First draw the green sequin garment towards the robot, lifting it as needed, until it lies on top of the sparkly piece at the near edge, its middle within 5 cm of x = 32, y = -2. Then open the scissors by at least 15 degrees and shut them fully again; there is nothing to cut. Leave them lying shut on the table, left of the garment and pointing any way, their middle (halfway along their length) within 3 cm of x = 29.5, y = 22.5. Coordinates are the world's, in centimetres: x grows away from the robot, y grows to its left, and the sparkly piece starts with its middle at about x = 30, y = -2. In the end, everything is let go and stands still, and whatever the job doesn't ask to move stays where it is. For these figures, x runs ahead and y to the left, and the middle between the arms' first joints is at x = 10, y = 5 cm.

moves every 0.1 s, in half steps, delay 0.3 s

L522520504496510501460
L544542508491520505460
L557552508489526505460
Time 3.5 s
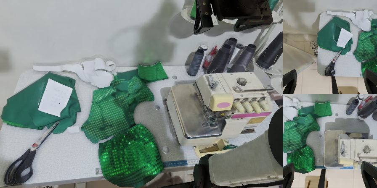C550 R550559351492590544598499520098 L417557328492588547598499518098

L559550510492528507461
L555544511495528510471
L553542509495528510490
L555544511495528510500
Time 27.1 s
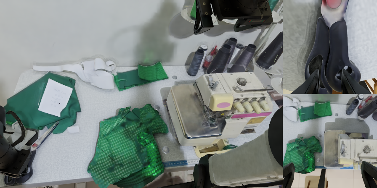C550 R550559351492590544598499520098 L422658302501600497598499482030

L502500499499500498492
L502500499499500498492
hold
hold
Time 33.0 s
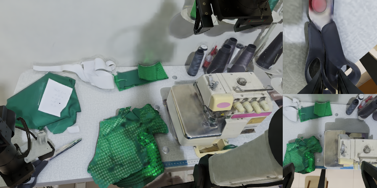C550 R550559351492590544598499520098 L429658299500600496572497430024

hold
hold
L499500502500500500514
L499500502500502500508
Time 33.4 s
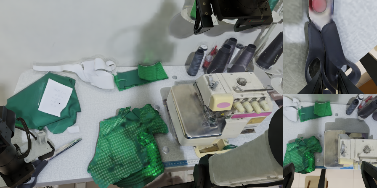C550 R550559351492590544598499520098 L429658299500600497572498431024

hold
L501500496
L501500496
L501500496
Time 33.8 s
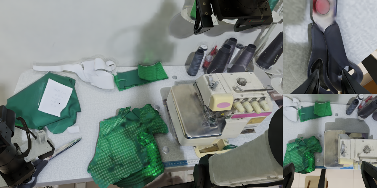C550 R550559351492590544598499520098 L429658300500600498572499431033

L501500496
L501500496
L501500496
L501480496
L501460498
L500414500
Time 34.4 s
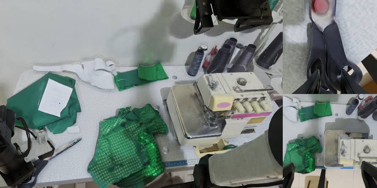C550 R550559351492590544598499520098 L429658300500600498572499430032

L500380500
L502358491
L508358472489498497500
L515410458482498495500
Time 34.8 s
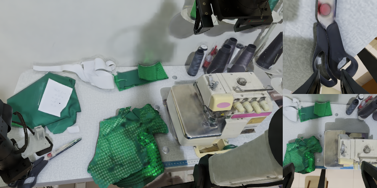C550 R550559351492590544598499520098 L428650302499600500571501430032

L515460454479498494500
L514496456481498493500
L508500472489498497500
L503498489
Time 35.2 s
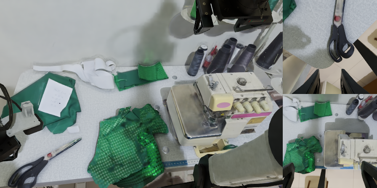C550 R550559351492590544598499520098 L427630304498600503571504430032

L501498496
hold
hold
hold
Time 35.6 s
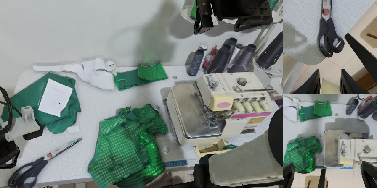C550 R550559351492590544598499520098 L429630300500600496571497430032

hold
hold
hold
hold
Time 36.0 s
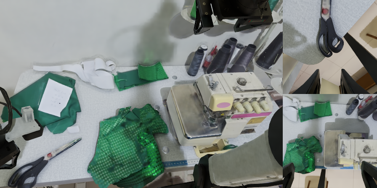C550 R550559351492590544598499520098 L429630300500600496572497431032

hold
hold
hold
hold
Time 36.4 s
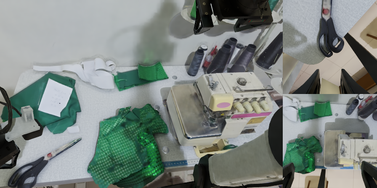C550 R550559351492590544598499520098 L429630300500600497572498431032

hold
hold
hold
hold
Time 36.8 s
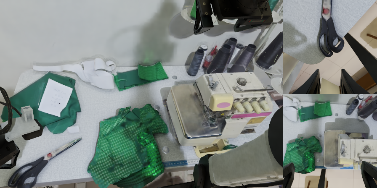C550 R550559351492590544598499520098 L428630300500600497572498431032

hold
hold
hold
hold
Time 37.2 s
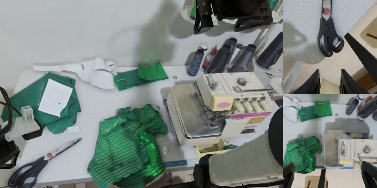C550 R550559351492590544598499520098 L428630300500600497572498431032

done
